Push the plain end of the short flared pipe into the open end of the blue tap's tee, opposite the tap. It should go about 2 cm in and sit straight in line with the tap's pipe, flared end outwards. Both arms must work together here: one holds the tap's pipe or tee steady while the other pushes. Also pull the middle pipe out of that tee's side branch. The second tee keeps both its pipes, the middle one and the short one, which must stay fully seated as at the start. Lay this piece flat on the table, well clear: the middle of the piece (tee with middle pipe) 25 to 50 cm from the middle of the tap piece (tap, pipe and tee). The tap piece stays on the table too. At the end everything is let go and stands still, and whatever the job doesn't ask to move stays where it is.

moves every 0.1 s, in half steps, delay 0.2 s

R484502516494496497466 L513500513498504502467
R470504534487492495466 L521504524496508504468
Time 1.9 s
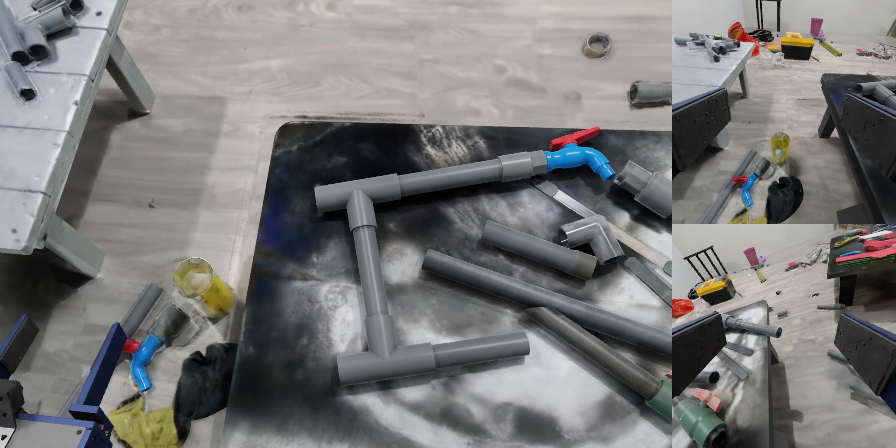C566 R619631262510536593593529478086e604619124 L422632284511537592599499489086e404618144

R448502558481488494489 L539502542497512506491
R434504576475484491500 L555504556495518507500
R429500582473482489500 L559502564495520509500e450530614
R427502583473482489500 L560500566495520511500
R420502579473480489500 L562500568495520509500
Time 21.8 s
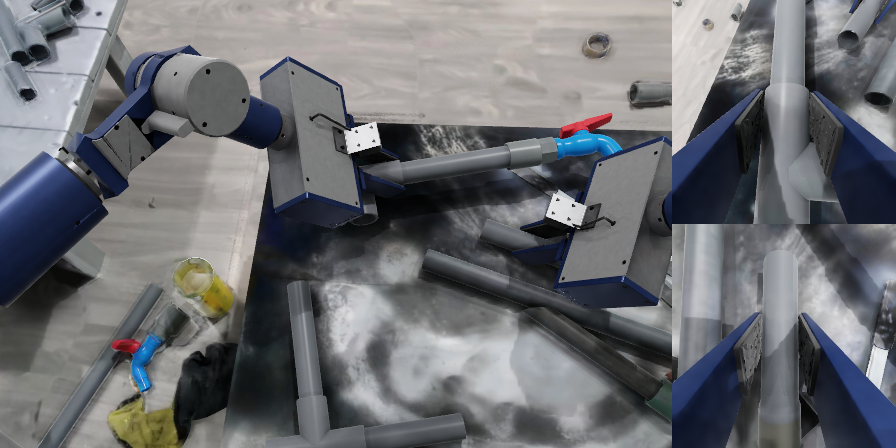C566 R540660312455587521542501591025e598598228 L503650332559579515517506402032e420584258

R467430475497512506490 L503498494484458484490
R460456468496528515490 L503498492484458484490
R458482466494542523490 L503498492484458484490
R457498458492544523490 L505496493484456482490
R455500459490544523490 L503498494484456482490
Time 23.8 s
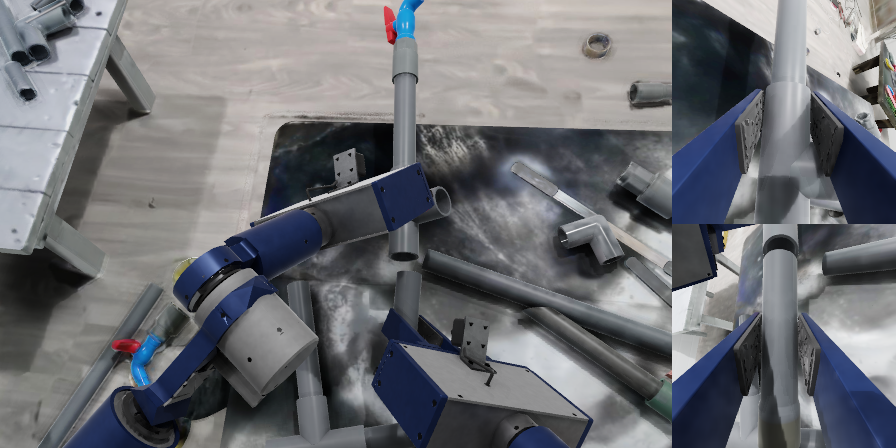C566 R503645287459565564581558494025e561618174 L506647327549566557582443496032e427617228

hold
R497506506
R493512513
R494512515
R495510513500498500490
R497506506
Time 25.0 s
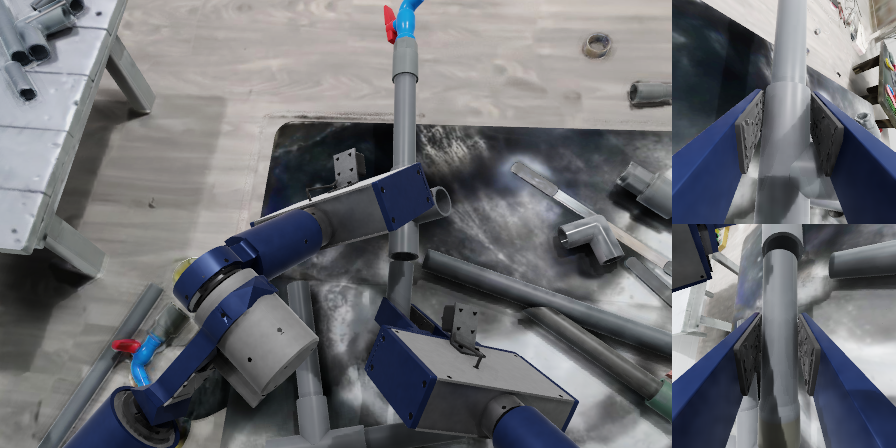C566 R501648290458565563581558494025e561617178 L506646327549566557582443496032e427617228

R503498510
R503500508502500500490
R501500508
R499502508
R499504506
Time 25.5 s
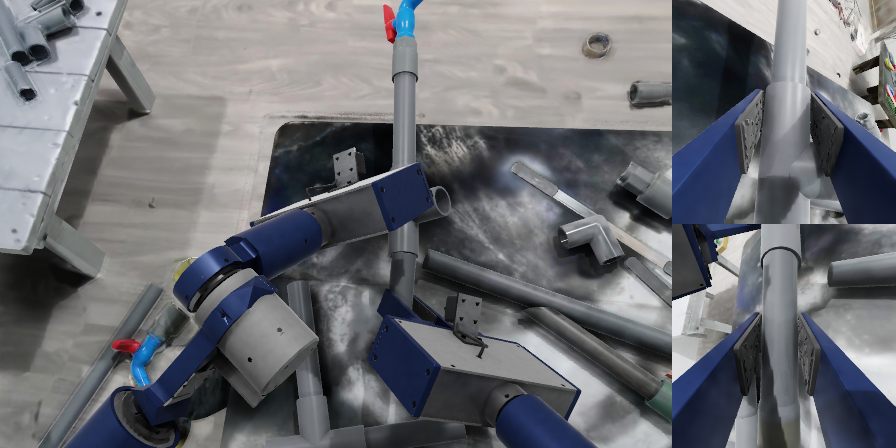C566 R501648292458565563581558495025e561617179 L505646327548566557582444496032e427617228

R498504504
R499500506498498500490
R501498508494496501490
R503498506494496501490
R503496506496498500490
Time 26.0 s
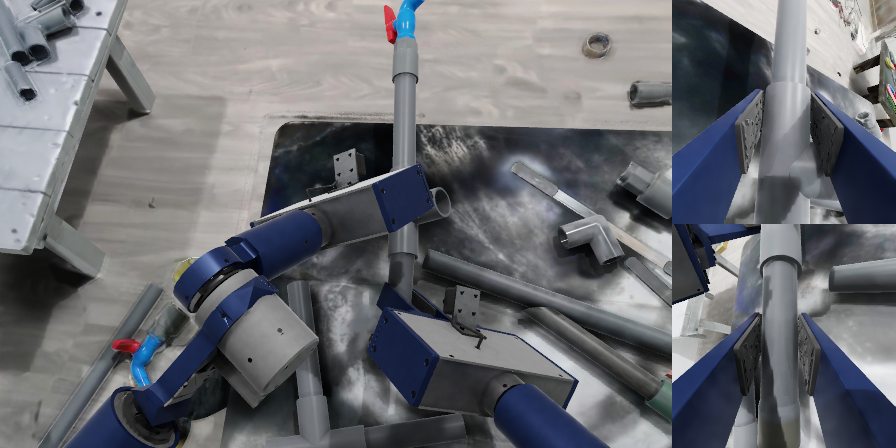C566 R501648294457566562581558495025e561617182 L505647327548566557583444495032e427618228

R503496508494498501490
R503496508494496501490
R503496508496496500490
R503498506
R503498506496498500490
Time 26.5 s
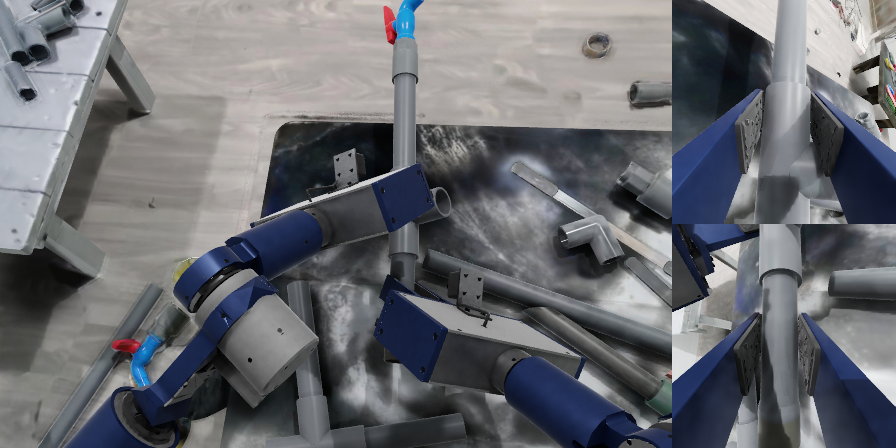C566 R502647296455568557581558495025e561615187 L506647327549566557582443496032e427618228

R501498508
R501496510498498500490
R501498506
hold
hold
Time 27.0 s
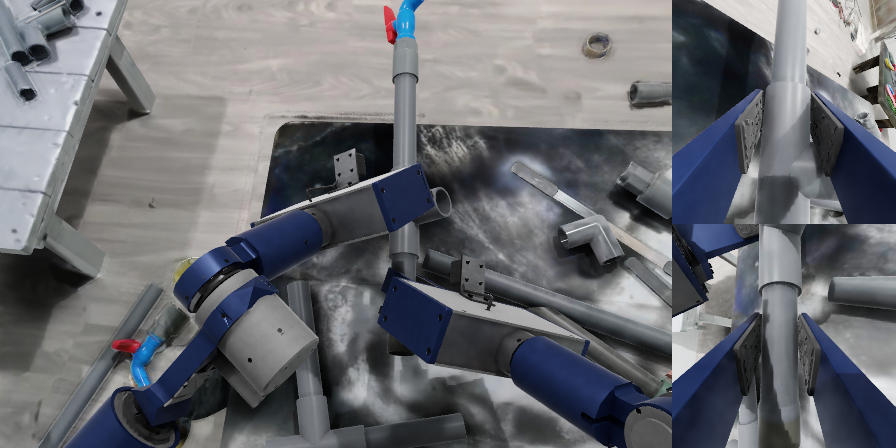C566 R502647297454570555581558495025e561614190 L506647327549566557582443496032e427618228

hold
hold
R500500500498500500530
R500500500498500500530
R500500500500500500519
hold
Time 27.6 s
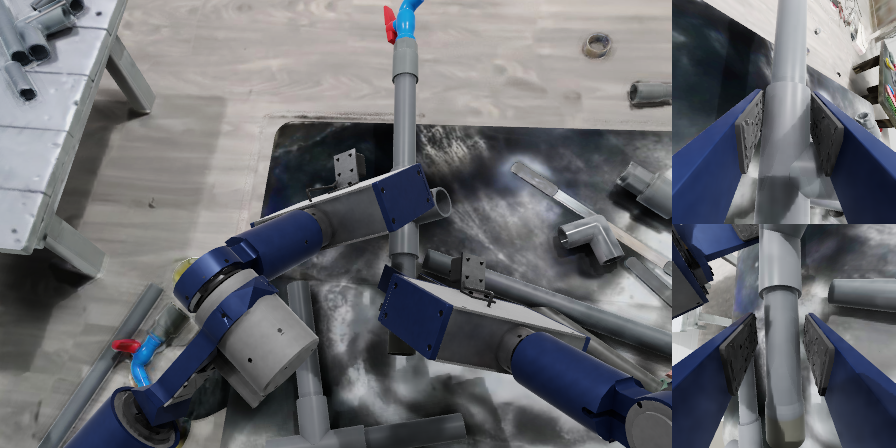C566 R502647298454570555581558495054e561614191 L506647327549566557582443496032e427618228

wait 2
R513482487
R523464473
R534452458
R542444447
R544448439
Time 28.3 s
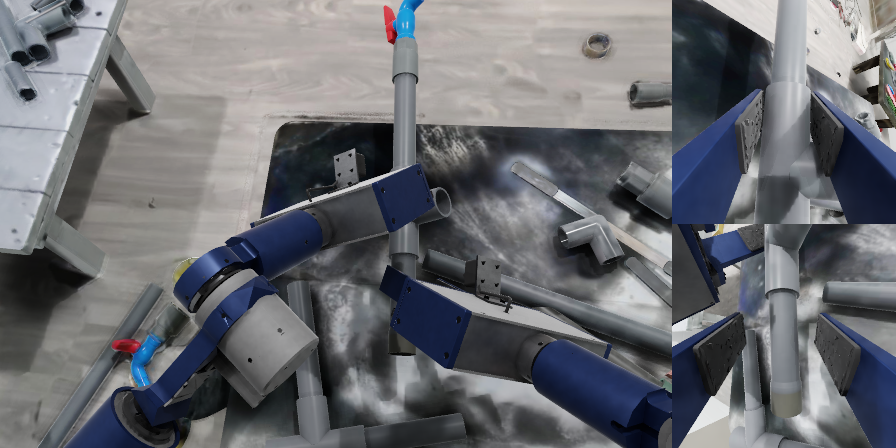C566 R507640292454570555581558495054e562615188 L506647327549566557582443496032e427618228

R543454433
R532470448
R521482468
R508490485
R502498496
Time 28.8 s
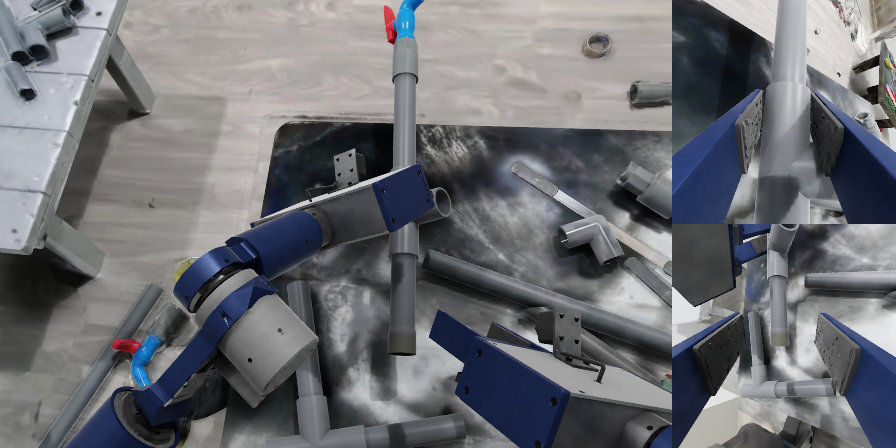C566 R517629278454570555581558494054e564618182 L506647327549566557582443496032e427617228

hold
hold
L498502500502510504490
L496502502507520507490
L493502507511528511490
L491504507514536515490
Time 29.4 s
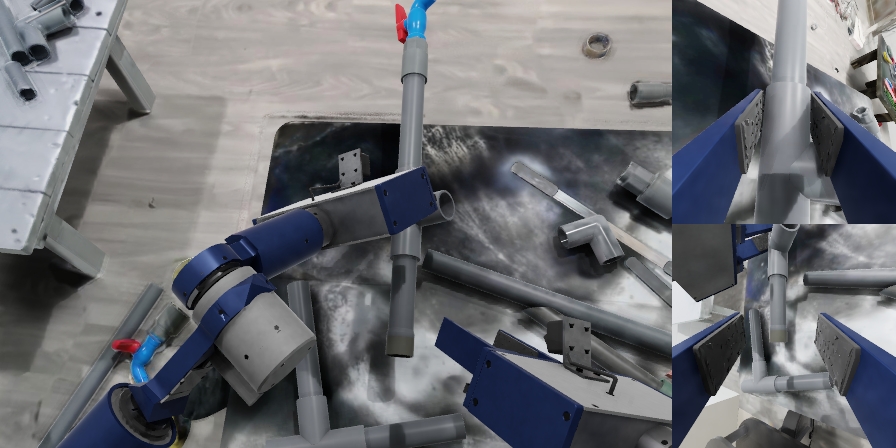C566 R517629278454570555581558495054e564619181 L506646327552566555583445488032e424616230

L491504505514538517490
L491502507514538517490
L491502507516538516490
L491502507516538514490
L491502507514538515490
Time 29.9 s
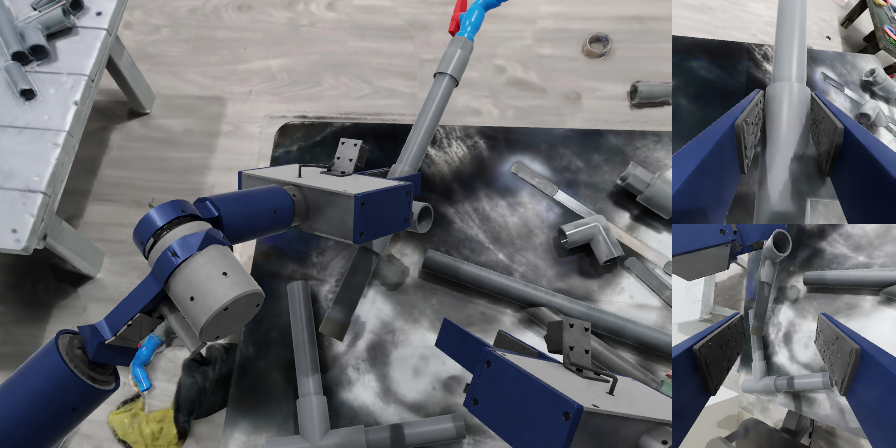C566 R517629278454570555581558495054e564619181 L504648329559568544579463451032e413608240

L491502507514538517490
L493502507514536517490
L493500507514536515490
L493500507514538515490
L493502507514538517490
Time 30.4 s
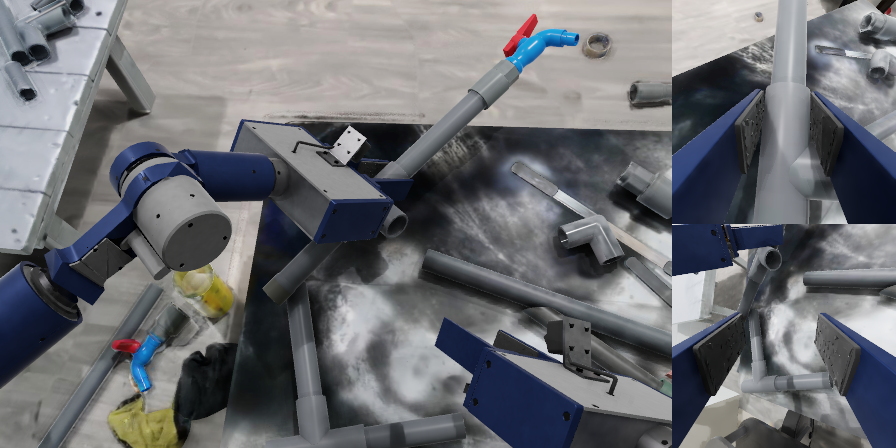C566 R517629278454570555581558495054e564619181 L502649330563572530558483420032e409597250

L492504505514538517490
L496502502514538515490
L496502504514536515490
L498502504514536515490
L496518504507522509490
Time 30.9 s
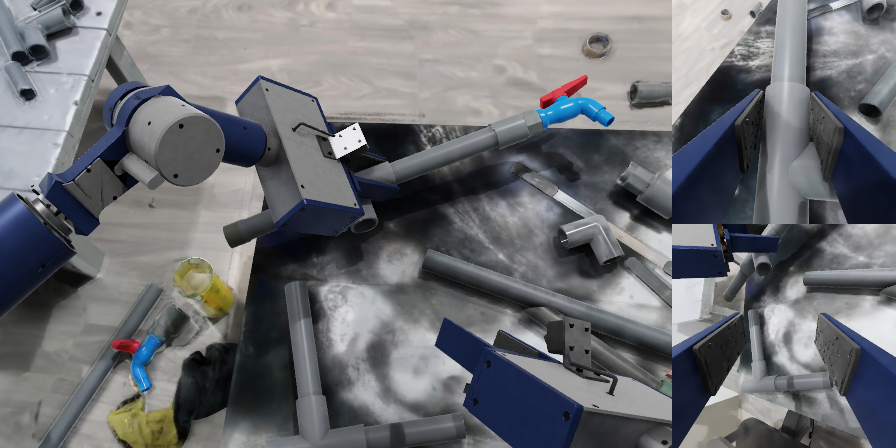C566 R517629278454570555581558495054e564619181 L499651331559579517522504403032e414587257

L497532506502508504490
L498534502
L502532500
L502526500
L502520498
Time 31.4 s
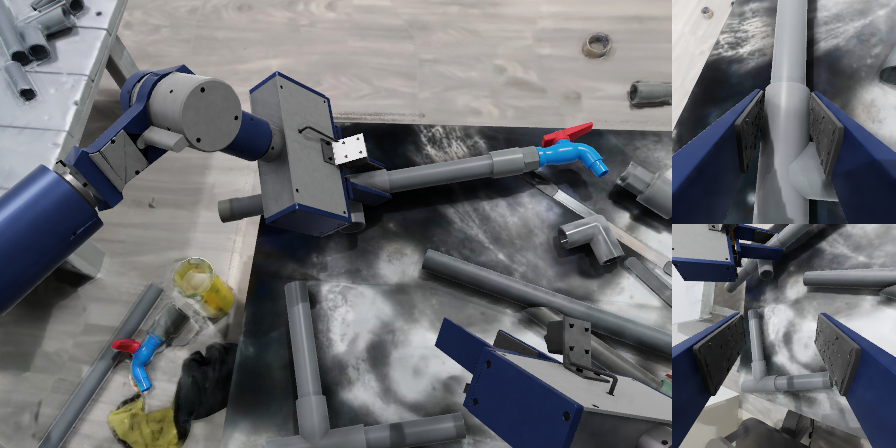C566 R517629278454570555581558495054e564619181 L498658332557581515515508401032e420584258

L500510498
L500502500
hold
hold
hold
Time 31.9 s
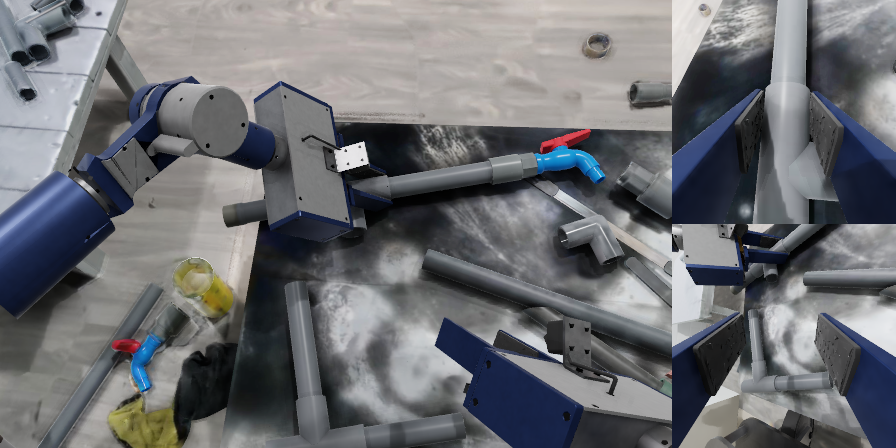C566 R517629278454570555581558495054e564619181 L498661332557581515515508401032e422584258

L502500500500500500528
L500500500500500500528
L500500500500500500519
hold
hold
hold
